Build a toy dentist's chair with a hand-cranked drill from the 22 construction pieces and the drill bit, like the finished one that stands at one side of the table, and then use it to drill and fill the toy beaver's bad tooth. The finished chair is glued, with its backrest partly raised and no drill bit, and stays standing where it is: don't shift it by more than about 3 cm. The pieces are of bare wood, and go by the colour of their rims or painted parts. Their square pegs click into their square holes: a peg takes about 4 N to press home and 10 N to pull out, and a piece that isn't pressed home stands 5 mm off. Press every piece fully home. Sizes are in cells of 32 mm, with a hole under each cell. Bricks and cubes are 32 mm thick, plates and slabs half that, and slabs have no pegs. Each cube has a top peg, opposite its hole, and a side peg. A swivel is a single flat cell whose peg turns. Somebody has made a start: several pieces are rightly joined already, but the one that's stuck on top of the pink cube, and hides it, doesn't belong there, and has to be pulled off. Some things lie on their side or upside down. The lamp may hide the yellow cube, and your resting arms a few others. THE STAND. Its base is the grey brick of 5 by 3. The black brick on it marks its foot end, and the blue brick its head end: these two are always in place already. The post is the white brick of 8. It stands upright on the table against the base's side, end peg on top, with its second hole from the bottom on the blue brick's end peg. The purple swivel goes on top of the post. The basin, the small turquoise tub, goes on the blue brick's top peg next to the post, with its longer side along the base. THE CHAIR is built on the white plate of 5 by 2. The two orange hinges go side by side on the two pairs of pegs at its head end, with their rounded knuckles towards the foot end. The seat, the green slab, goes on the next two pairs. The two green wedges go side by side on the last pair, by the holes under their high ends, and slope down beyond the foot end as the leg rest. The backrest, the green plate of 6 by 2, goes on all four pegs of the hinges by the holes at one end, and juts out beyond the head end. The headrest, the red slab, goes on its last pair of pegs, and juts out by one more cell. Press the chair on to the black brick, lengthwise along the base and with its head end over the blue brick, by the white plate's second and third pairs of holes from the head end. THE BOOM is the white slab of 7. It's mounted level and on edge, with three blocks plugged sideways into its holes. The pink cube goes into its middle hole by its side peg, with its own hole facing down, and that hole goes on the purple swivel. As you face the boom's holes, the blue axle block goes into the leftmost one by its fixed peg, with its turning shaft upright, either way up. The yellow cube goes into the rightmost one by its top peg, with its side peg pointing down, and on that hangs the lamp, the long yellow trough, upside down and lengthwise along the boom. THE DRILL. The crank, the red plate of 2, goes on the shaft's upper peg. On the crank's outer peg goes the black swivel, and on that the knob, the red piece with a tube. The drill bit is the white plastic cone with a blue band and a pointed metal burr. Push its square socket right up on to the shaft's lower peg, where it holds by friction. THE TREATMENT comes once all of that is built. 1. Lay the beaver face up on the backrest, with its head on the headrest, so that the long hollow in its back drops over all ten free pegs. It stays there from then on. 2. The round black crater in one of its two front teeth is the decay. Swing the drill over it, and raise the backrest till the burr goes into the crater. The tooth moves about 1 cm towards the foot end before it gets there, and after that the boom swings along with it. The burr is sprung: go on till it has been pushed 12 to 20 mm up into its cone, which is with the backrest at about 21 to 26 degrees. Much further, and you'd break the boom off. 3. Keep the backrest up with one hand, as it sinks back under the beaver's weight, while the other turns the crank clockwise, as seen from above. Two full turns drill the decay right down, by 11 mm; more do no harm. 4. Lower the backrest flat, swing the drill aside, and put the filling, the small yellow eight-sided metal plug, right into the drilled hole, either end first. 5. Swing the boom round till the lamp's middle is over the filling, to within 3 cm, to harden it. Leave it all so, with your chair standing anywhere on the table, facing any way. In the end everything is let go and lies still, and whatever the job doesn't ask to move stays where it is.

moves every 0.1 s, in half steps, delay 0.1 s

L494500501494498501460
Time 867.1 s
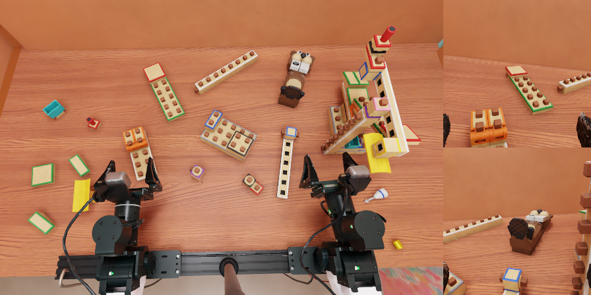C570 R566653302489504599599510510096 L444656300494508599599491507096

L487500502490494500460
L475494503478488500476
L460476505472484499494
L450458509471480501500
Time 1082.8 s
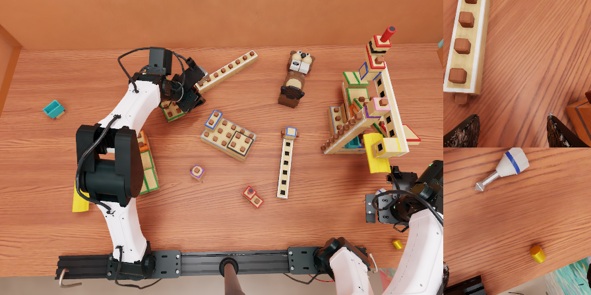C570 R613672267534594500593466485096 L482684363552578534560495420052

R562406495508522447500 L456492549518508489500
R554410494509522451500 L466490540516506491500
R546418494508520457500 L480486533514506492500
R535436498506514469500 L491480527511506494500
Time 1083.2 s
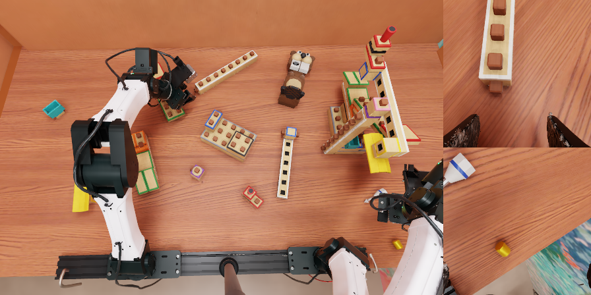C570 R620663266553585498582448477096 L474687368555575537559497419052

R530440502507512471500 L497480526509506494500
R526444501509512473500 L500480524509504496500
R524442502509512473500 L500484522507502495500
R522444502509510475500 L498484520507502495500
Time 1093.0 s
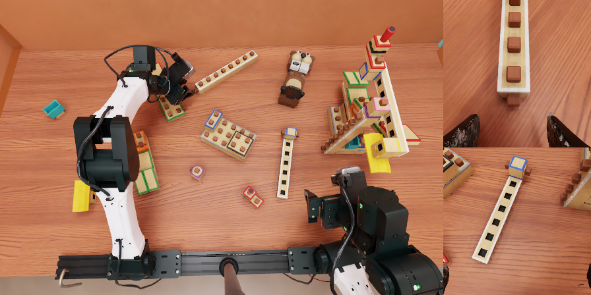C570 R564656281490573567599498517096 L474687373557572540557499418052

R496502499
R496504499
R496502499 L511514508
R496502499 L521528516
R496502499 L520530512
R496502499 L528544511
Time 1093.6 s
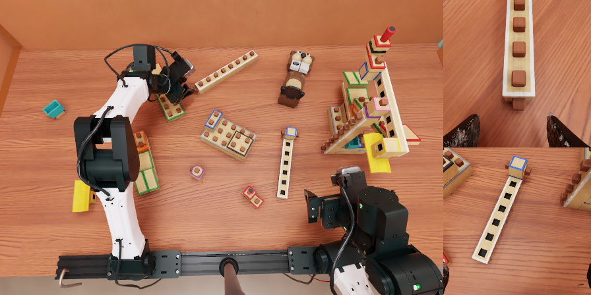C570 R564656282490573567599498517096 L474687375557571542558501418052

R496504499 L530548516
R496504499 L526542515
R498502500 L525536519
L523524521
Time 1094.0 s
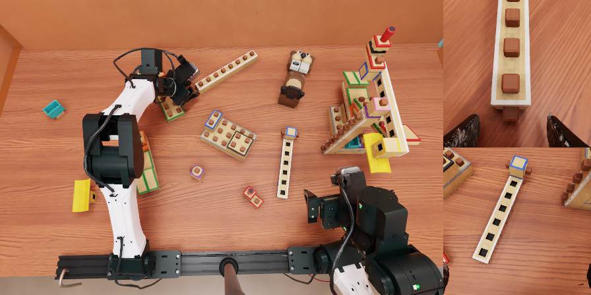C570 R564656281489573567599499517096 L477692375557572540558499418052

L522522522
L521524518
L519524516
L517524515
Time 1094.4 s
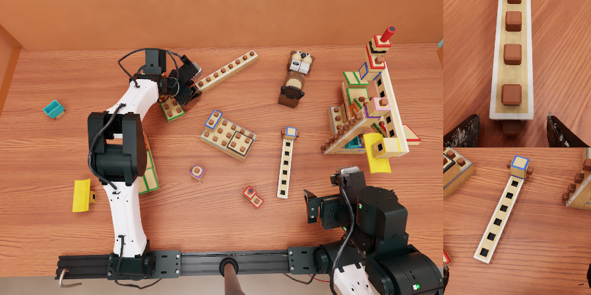C570 R563656281489573567598499517096 L479694377557571540558500418052

L519524518
L519522518
L516520513
L514516511
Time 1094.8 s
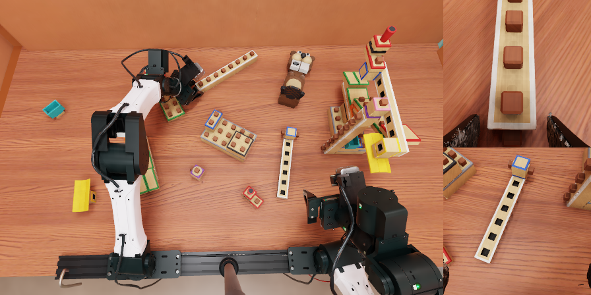C570 R563656281488573567598499518096 L480696378557572540558499419052

L512512510
L510514510
L510512510
L510514510
L512512510
L512512510
L512514510
L512514510
L510512510
L512514510
L510512510
L510512510
L512512510
L512514510
L510514510
L510512510
L512512510
L512512510
L510512510
L510514510
L512514510
L512514510
L510514510
L514516513
L517518515
L515518515
L514518513
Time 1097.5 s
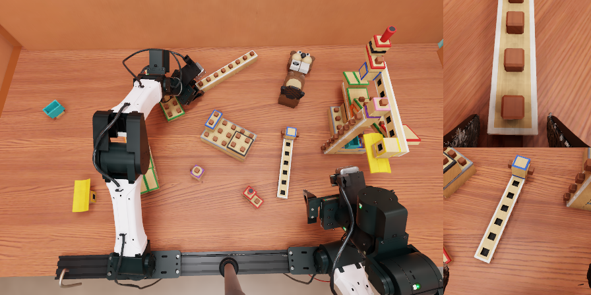C570 R563656281488573567598499518096 L481696378557571540558500419052

L509512508
L505508505
L505508505
L507508505
L505508505
L507508505
L505508505
L505508505
L507508505
L507508505
L505508505
L505510505
L507508505
L507508505
L505508505
L505510505
L505508505
L505508505
L505508505
L505508505
L505510505
L507508505
L505508505
L505508505
L506510503
L506510503
L506510503
L506510503
L506510503
L506508503
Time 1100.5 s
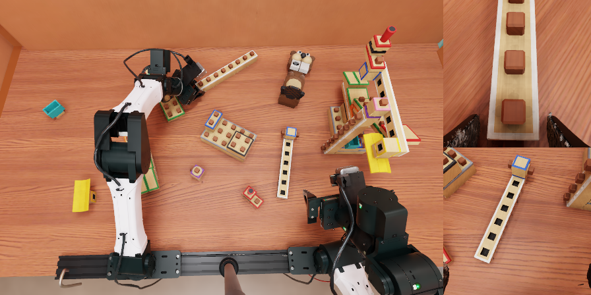C570 R563656281488573567598499518096 L481697379557572540558499419052

L506504503
L504500501
L502498500
hold
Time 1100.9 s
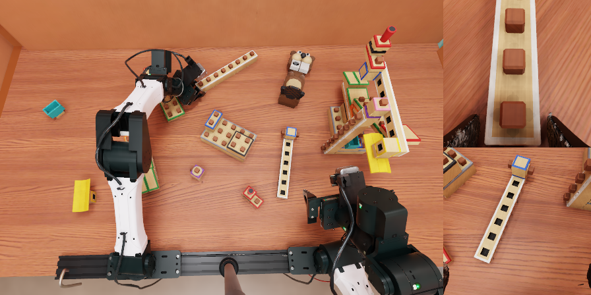C570 R563656281488573567598499518096 L482698379557572540558499418052

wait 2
L502498500500500498460
L502498500500500498460
L502498500500500498469
L502498500500502498469
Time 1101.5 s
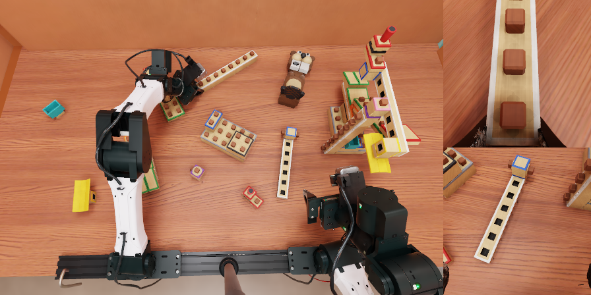C570 R563656281488573567598499518096 L482698379557572540558499418031

L502498500500502498469
hold
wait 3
R496494497504492499500 L504482503503502496490
R493488497509486496500 L505466505505502497490
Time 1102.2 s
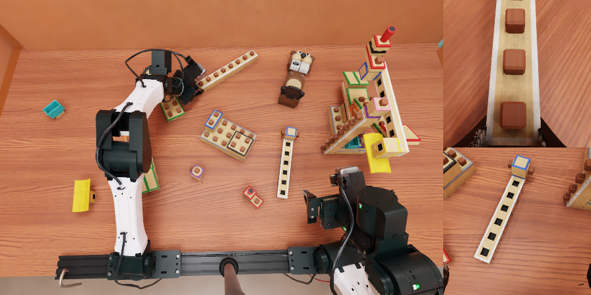C570 R563656281488573567598499518096 L482698379557572540558499418031

R485474495516474491500 L508446500
R479460492523466488500 L513430496503500496490
R473456501527460487500 L524410480502500498490
R470450509529458485500 L536390468500498500490
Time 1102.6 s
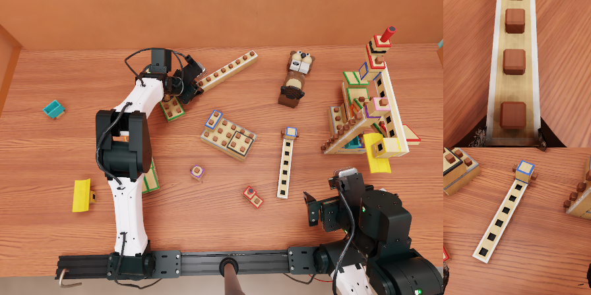C570 R562655281486571569596494527096 L482697378557573538558497419031

R472456509525464488500 L536388470
R474462521525468488500 L533386464506496499490
R471466535527468489500 L525394452502494500490
R470476541523470488500 L523408441495492503490
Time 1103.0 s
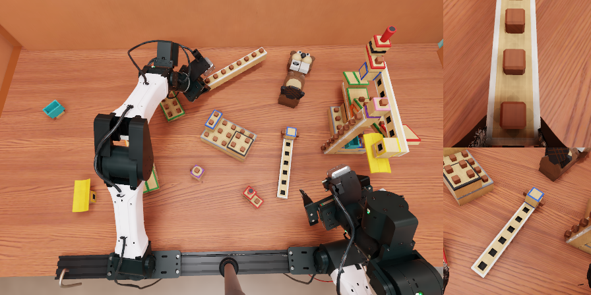C570 R559649285478562575590483540096 L488686373557574536557496418031

R470496543515470485500 L526410438495492503490
R469504545515470483500 L525410431497492504490
R470504543517470483500 L521412431497490504490
R472506540517470483500 L518412428497490504490
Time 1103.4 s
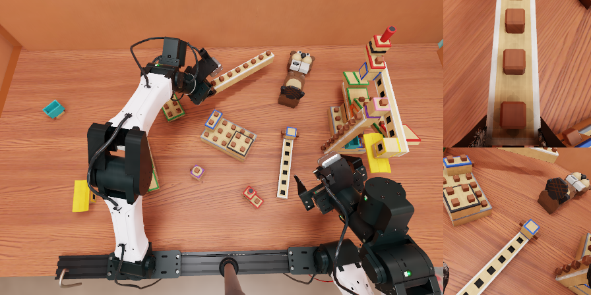C570 R555646294472554580583471548096 L494676364555577533559493419031

R473504538517470483500 L514416425497490504490
R473506536517472483500 L512422425497490504490
R471506533518472481460 L508426422497490504490
R472508531520472481460 L505430418497488504490
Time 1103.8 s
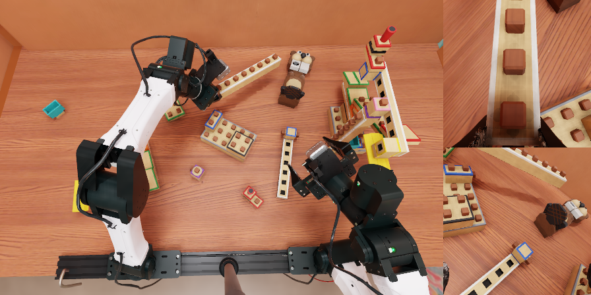C570 R552647303466547581574459554085 L498667353552579531561491421031

R474508530520472481478 L503434417499488504490
R475508526520474481495 L503438417499488506490
R475508526522474482500 L504440415497488506490
R476508522522476482500 L503446417497486507490
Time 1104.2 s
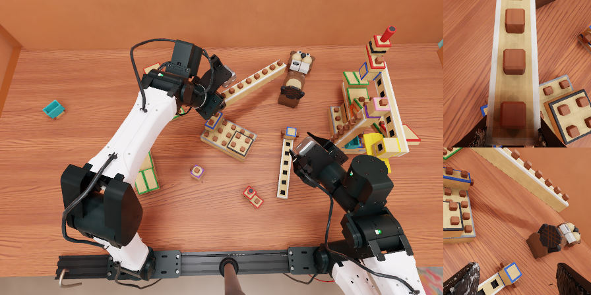C570 R548647309461540583563446556052 L500658341549582529563489423031

R478512518520476481500 L505446418497484507490
R478510518520476479500 L505448418496484509490
R479508516522476480500 L505450421496482509490
R477510514524476478500 L499454420496480511490
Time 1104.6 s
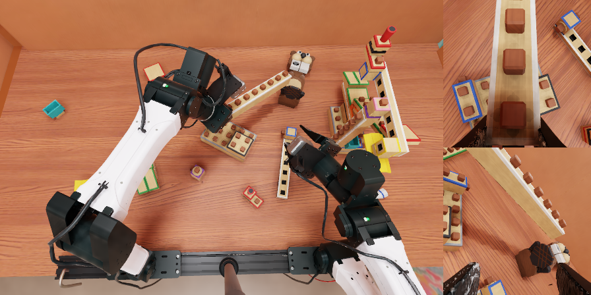C570 R546648314456534583552434554052 L504652328545585526566488426031

R479510512526476479500 L494458424495478513490
R482510509522480482500 L489460437500480512490
R483512505522480482500 L487458451504480509490
R481510503522480482500 L485458463507482507490
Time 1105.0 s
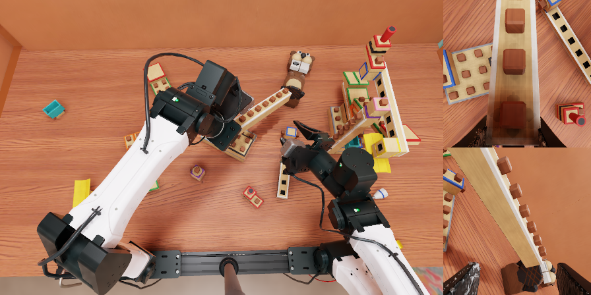C570 R543650318451527583540423549052 L506649315537591521571488430031

R484508501522482482500 L482460466507484507490
R486504499515486485500 L484462479509486504490
R486506499519484483500 L485460485512488502490
R484504501528482481500 L486458487512490500490
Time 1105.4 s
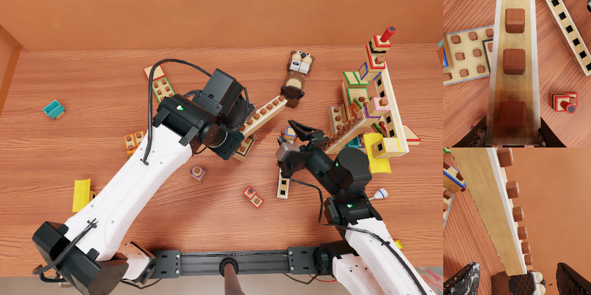C570 R541652320448523582530415543052 L506648309531593520574489434031

R486510499521484484500 L486458489512492500490
R486512497513488486500 L487460495514494499490
R484506501512490490500 L487462502515494497490
R483500503512490492500 L487464502515494497490
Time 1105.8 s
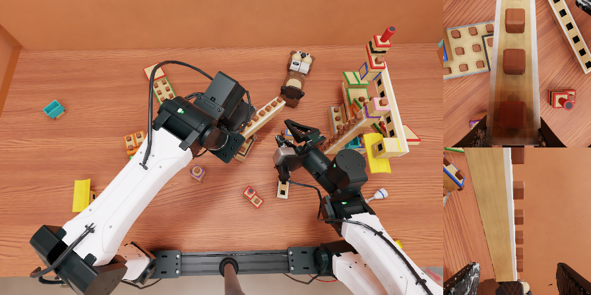C570 R540653321445518581522409535052 L506647308530593520575490435031

R483504503505492493500 L488464500513494498490
R483502503503494494500 L487466502513496498490
R486496501505494497500 L489466502513496498490
R486492499504494499500 L489466502513496498490
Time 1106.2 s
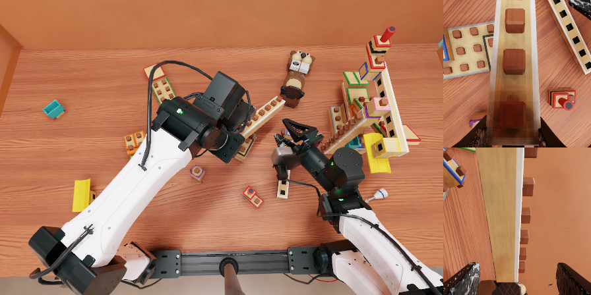C570 R539655322444518581518408533052 L505647308530593521576490435031

R488488500504496501500 L489466502513496498490
R488488498504496501500 L488468500513496498490
R488488498504496501500 L488470500513496498490
R488488498 L488470500513496498490
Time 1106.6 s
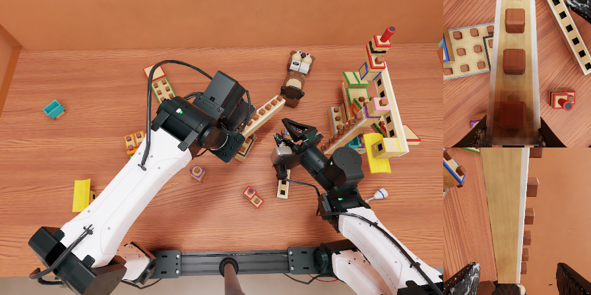C570 R539655322444518581518407533052 L506647308530593521576490435031

R488490498 L488470500513496498490
R488490498 L488470500513496498490
R488490498 L488470500513496498490
R488490498 L490474500511496498490
R488490498 L494486501506498499490
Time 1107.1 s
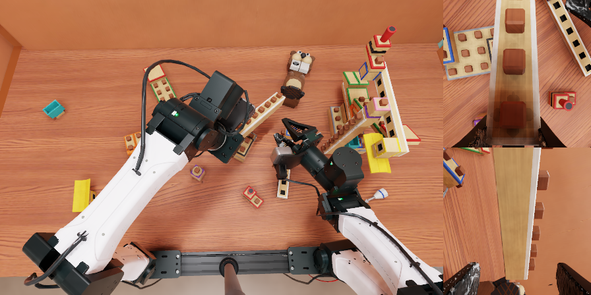C570 R539655322444518581518407533052 L505644308530592525576492436031

R488490498
R488490498 L500504502
R488490498 L500504502
R490490498 L500504502
